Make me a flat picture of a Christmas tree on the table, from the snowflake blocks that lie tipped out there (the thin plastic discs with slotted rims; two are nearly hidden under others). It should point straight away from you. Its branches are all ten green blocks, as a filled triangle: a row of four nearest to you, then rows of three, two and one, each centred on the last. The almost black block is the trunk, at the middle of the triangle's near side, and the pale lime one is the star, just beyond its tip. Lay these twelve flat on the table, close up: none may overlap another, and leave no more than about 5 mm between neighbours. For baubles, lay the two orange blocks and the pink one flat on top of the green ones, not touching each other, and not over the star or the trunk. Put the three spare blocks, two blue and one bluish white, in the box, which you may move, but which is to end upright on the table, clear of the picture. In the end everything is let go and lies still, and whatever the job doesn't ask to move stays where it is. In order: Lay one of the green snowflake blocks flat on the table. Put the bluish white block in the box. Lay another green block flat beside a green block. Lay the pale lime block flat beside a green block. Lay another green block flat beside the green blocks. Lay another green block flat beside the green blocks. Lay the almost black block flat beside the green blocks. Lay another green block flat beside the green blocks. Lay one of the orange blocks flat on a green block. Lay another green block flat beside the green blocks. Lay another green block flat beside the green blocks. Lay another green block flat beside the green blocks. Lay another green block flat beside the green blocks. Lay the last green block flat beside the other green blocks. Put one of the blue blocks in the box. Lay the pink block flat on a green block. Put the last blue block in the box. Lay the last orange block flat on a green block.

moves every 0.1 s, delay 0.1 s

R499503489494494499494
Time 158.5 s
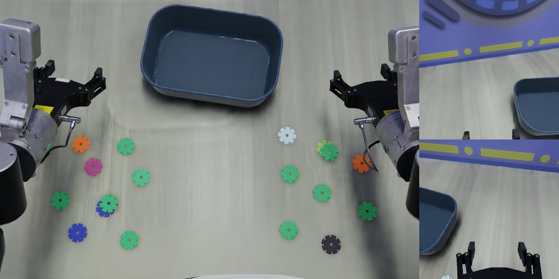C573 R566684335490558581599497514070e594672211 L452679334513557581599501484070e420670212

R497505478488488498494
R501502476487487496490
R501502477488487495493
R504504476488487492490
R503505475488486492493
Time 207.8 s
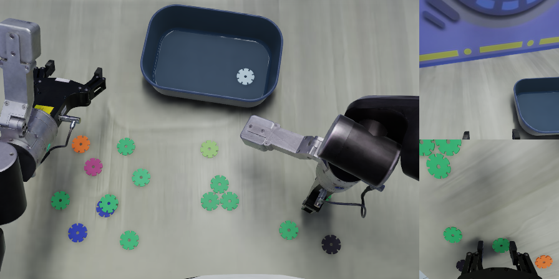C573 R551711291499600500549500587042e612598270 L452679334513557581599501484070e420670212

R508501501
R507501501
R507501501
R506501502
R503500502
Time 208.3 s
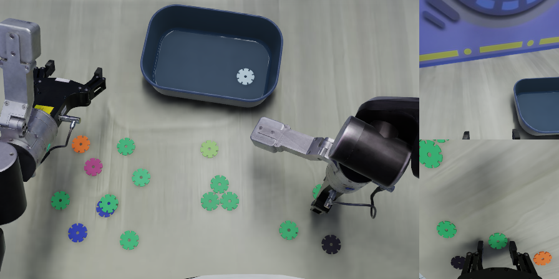C573 R555713291500600499549501587042e614599269 L452679334513557581599501484070e420670212

R501499502e503504498
Re503504498
hold
hold
hold
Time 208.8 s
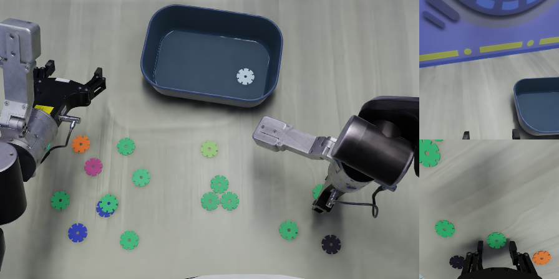C573 R555713291500600500549500587042e614600268 L452679334513557581599501484070e420670212

R501504500
R500509500
R500510499
R500508499
R500506499
R500505499
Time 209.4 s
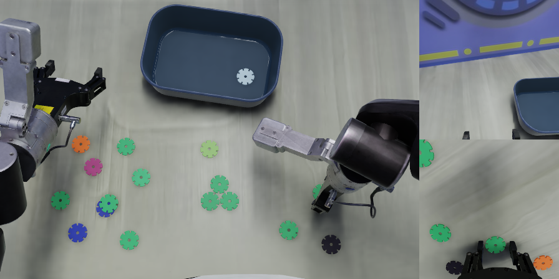C573 R555716291500600500549500587042e614601269 L452679334513557581599501484070e420670212

R500503499500500500482
R500501499500500500482
R500501499500500500488
R499501498500500500493
R500501498500500500493
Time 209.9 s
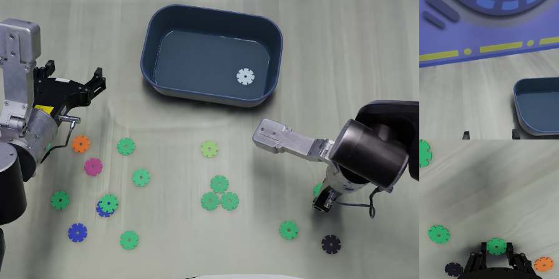C573 R555716291500600501549500587032e614601269 L452679334513557581599501484070e420670212

R500501498500500500493
R494490497
R489479496
R491483502
R496493504
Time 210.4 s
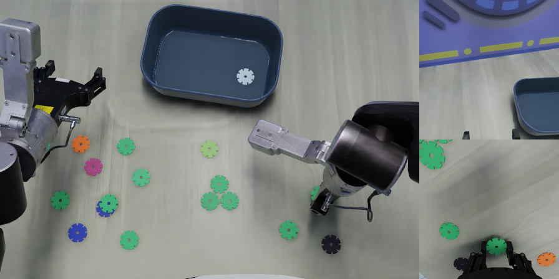C573 R553712290500600500550500587032e614600269 L452679334513557581599501484070e420670212

R499498501
R500498501
R500498502
R500498502
R500499501
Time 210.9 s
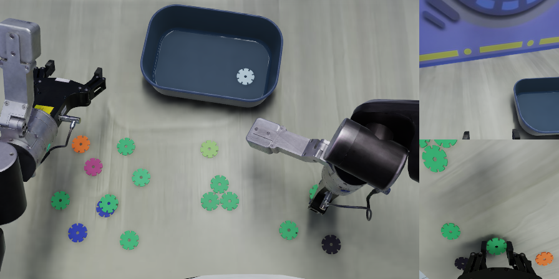C573 R553712290500600500549500587032e613600269 L452679334513557581599501484070e420670212

hold
hold
hold
R485497497
R471495493
R468497491
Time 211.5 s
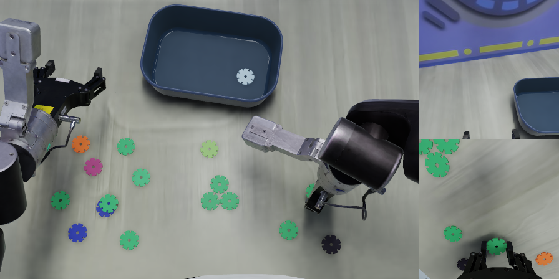C573 R547710289500600501550499586032e610600272 L452679334513557581599501484070e420670212

R468500491
R465501491
R467501492
R467501492
R465502491
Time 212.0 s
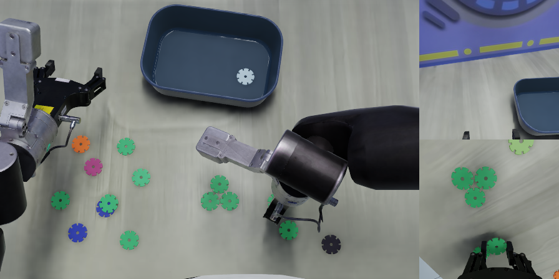C573 R531709285500600500550500587032e597600280 L452679334513557581599501484070e420670212

R466502491
R469503492
R472503493
R475503494
R480503495
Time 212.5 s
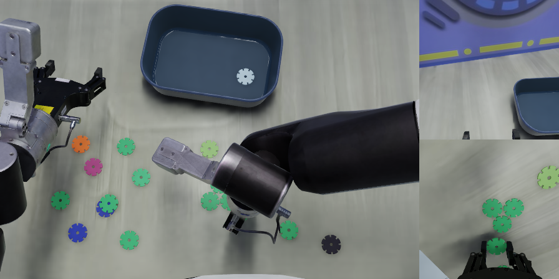C573 R516710281500600501549500587032e584602286 L452679334513557581599501484070e420670212

R486502496
R490505497
R492508498
R494508498
R495508498e497512501
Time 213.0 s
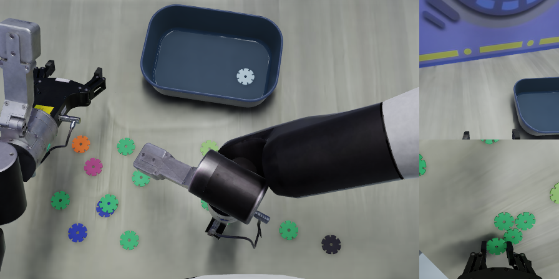C573 R511712280500600500549500587032e579604288 L452679334513557581599501484070e420670212

R497506499e500511500
R497506497
R498507499
R498508499
R499505499
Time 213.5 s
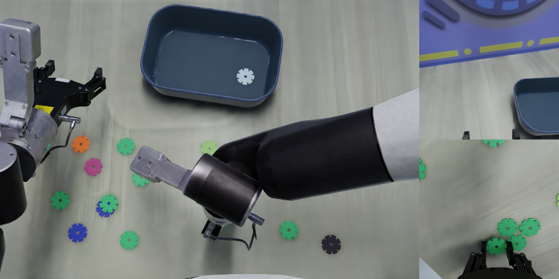C573 R510715280500600501549499587032e578607288 L452679334513557581599501484070e420670212

R500503499
R500502499
R500502499
R500502499
R501502499
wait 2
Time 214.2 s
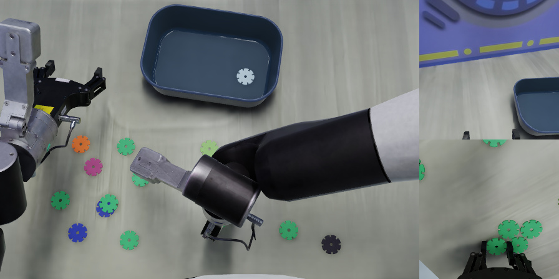C573 R510716280500600501549500587032e577608288 L452679334513557581599501484070e420670212

hold
hold
R500500500499500500514
R500500500499500500512
R500500501500500500508
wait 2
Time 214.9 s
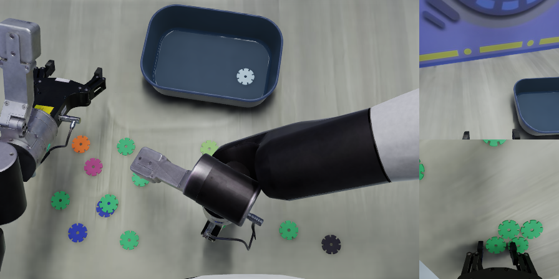C573 R510716280500600500549500587042e579607287 L452679334513557581599501484070e420670212

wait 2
R507491498
R514483496
R524484496
R530489495
R536495493
R537498493e538501484
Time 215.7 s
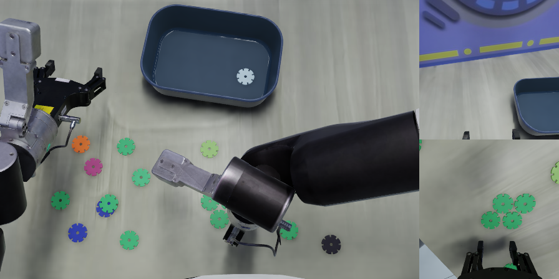C573 R522710277499600500549500587042e590604284 L452679334513557581599501484070e420670212

R536500492e537503482
R535500490
R536500489
R536500492
R534500492
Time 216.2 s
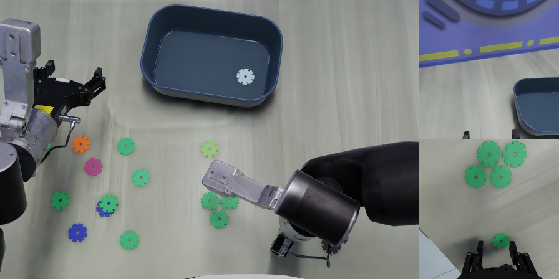C573 R540710273500600500549500587042e608604274 L452679334513557581599501484070e420670212

R530501492
R525501493
R520500495
R515500496
R512501497
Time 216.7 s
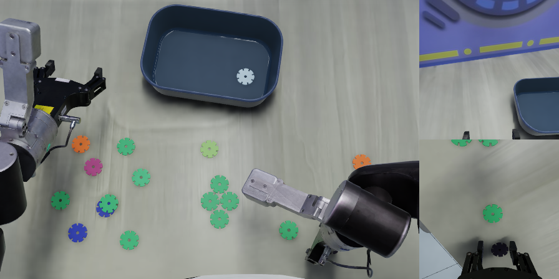C573 R552711270500600500549500587042e619604263 L452679334513557581599501484070e420670212

R510502497
R508503498
R507502498e507506491
R507502497e507506490
R506503496
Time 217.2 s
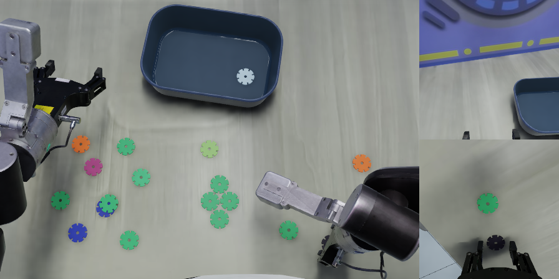C573 R557712270500600500549500587042e623604259 L452679334513557581599501484070e420670212

R505502497
R503501497
R501501498
hold
hold
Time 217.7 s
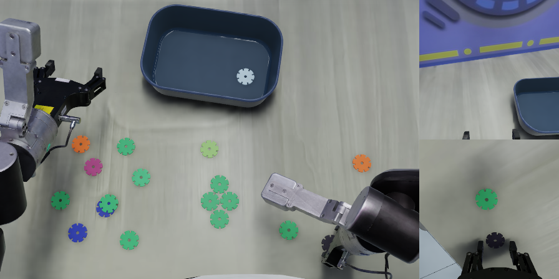C573 R558712269500600500549500587042e624605257 L452679334513557581599501484070e420670212

R501505499
R501510499
R500510499
R500508498
R500505499
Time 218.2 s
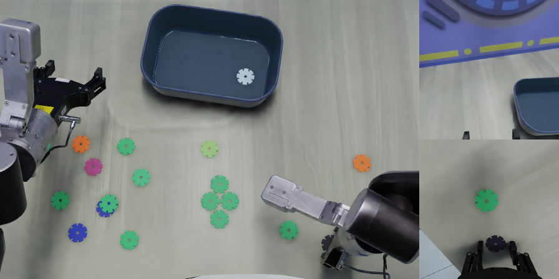C573 R558716269500600500549500587042e624607258 L452679334513557581599501484070e420670212

R500504499
R499502500500500500482
R499501500500500500482e501505499
R500501501500500500488e501505498
R501501501500500500493
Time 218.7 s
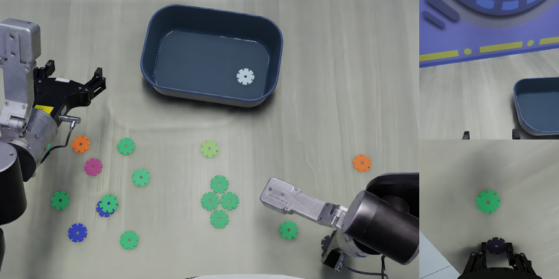C573 R558716269500600500549500587031e623607258 L452679334513557581599501484070e420670212

R501501501500500500493
R501501501501501500493
R495490501
R490480502
R490484503
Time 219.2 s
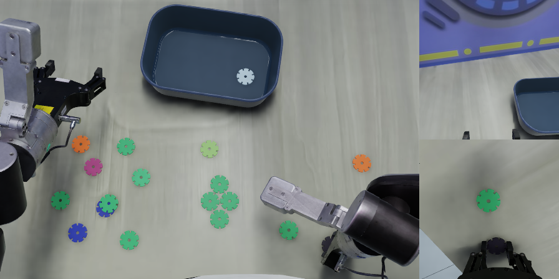C573 R556713268500600499551501586031e624607258 L452679334513557581599501484070e420670212

R496493504
R499498501
R499498501
R498499501
R499499501
hold
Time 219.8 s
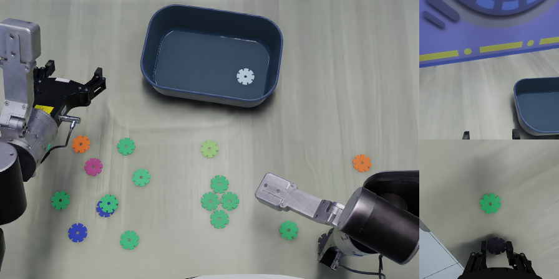C573 R555712269500600501550500587031e622606260 L452679334513557581599501484070e420670212

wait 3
R486497500
R473494501
R465496504
R464499504
R463501504
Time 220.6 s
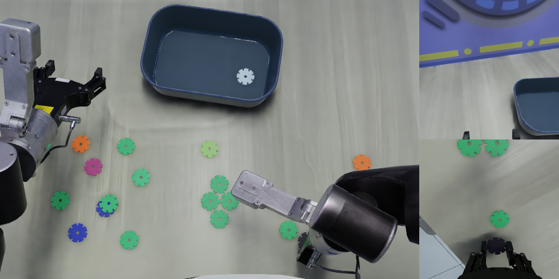C573 R543710269500600500551500586031e613607269 L452679334513557581599501484070e420670212

R463501503
R465501503
R464500503
R463500504
R464501503
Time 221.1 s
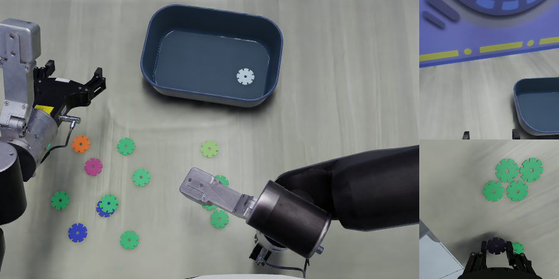C573 R525710271500600500550500587031e596608281 L452679334513557581599501484070e420670212

R466502503
R469502502
R474502502
R479502502
R485501502
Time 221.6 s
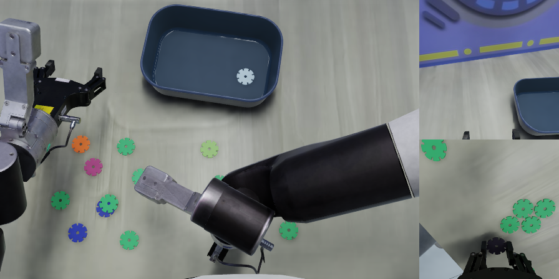C573 R511711271500600500550500587031e582610287 L452679334513557581599501484070e420670212

R489504501
R492507501
R494508501
R495507501e496511500
R497505500e498509500
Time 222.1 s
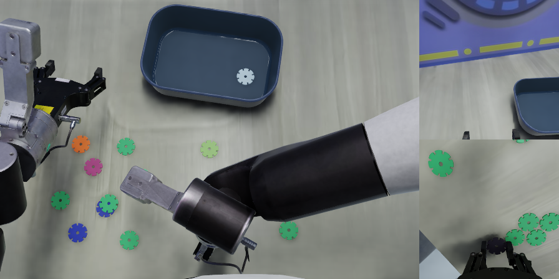C573 R507713272500600501550500587031e577613288 L452679334513557581599501484070e420670212

R497505499
R498506501
R498507501
R500505500
R500502499
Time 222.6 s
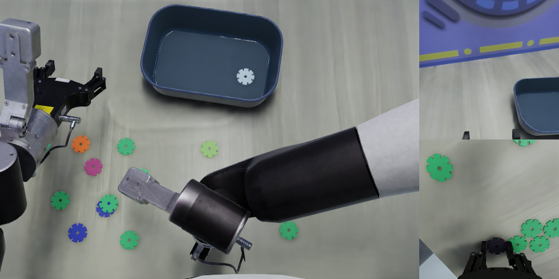C573 R506715272499600500550500587031e576615288 L452679334513557581599501484070e420670212

hold
hold
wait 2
R501501500500500499514
R501501501500500499512
R500500501500500500508
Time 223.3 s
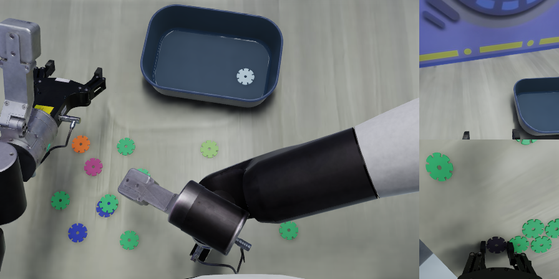C573 R506716272500600500550500587041e576615288 L452679334513557581599501484070e420670212

hold
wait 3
R507491501
R515483501
R524484504
R531489505
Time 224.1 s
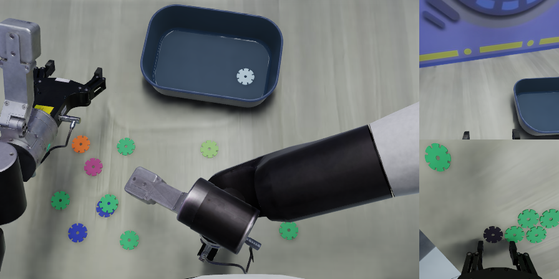C573 R511711272500600500549500587042e583613286 L452679334513557581599501484070e420670212

R535495505
R536499504
R535501503
R531501502
R526501502
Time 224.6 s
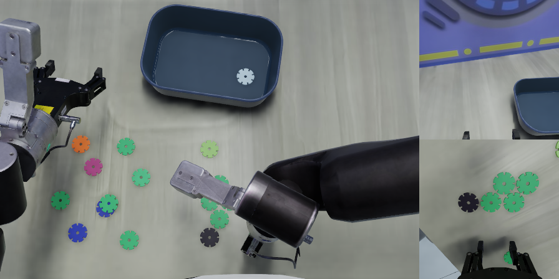C573 R528710274500600500549500587042e598610280 L452679334513557581599501484070e420670212

R521501502
R516501502
R513502501
R510502501
R508502500
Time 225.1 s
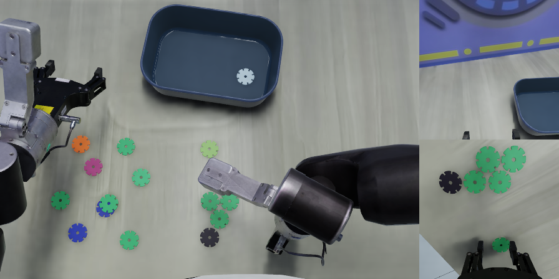C573 R536711275500600501550500587042e606609275 L452679334513557581599501484070e420670212

R507503500e502493499
R508503499e501492499
R508502502
R506502501
R503501500
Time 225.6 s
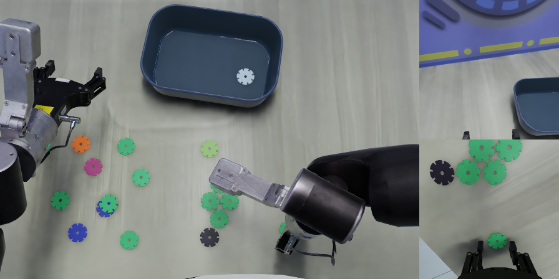C573 R540712275500600500550500587042e608607274 L452679334513557581599501484070e420670212

hold
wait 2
R501505500
R501510500
R500511499
R499508499
